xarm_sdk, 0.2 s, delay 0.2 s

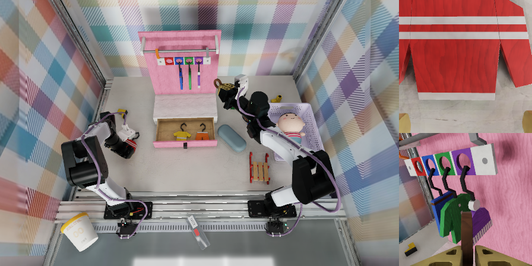R 410 -89 319, 76 65 4, 65 -73 -21, 6. L 274 375 29, 6 1 -100, -50 -87 -4, 74. Camera -161 1 954, 50 0 -87, -1 -100 -1
right.set_servo_cartesian([410.1, -89.0, 319.5, -78.9, -77.6, -60.1])
right.set_gripper_position(57)
left.set_servo_cartesian([273.5, 375.4, 29.2, -177.5, -2.7, -29.9])
left.set_gripper_position(675)

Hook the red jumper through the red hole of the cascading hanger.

right.set_servo_cartesian([410.2, -89.0, 319.4, -79.5, -77.6, -59.6])
right.set_gripper_position(0)
left.set_servo_cartesian([279.9, 377.1, 22.4, -178.9, -1.7, -29.4])
left.set_gripper_position(677)
